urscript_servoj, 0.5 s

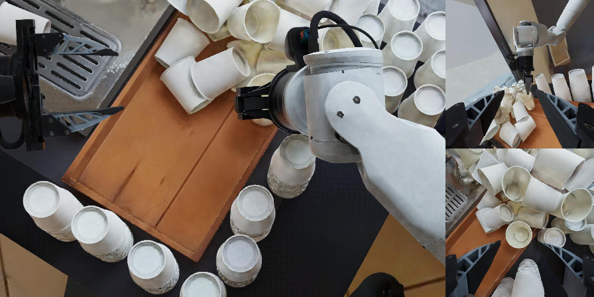R joints -42 -67 32 -95 122 50 -75, 457 16 105, 31 26 -92, 32 -93 -15, 71. L joints 84 -36 -81 -81 -42 -30 -74, 408 214 211, 26 -96 -9, -89 -20 -42, 58. Camera 143 28 959, 27 5 -96, 19 -98 0
servoj([-0.7266, -1.1731, 0.5566, -1.6586, 2.1260, 0.8739, -1.3065]) # right
rq_move(29) # right
servoj([1.4574, -0.6347, -1.4156, -1.4130, -0.7303, -0.5241, -1.2903]) # left
rq_move(68) # left

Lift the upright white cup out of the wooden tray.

servoj([-0.5742, -1.2133, 0.3977, -1.5724, 2.2210, 0.8191, -1.3520]) # right
rq_move(31) # right
servoj([1.4096, -0.6252, -1.3313, -1.3873, -0.7854, -0.5544, -1.2790]) # left
rq_move(70) # left
